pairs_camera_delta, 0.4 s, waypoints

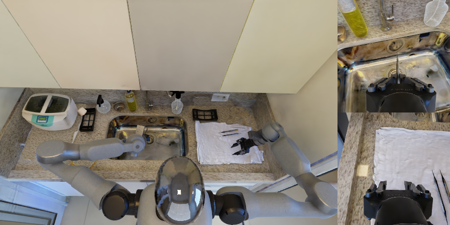R 402 241 1201, -46 48 75, 0 -84 54, 45. L -152 144 1236, 5 -5 100, 98 22 -4, 8. Camera 1183, 2 -55 -83

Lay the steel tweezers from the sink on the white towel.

R: position x=+23 y=+49 z=-31 rotation rx=-0.9 ry=-0.4 rz=+0.1 grip=+1 | L: position x=+98 y=-9 z=+11 rotation rx=-0.2 ry=+7.4 rz=+13.2 grip=-8
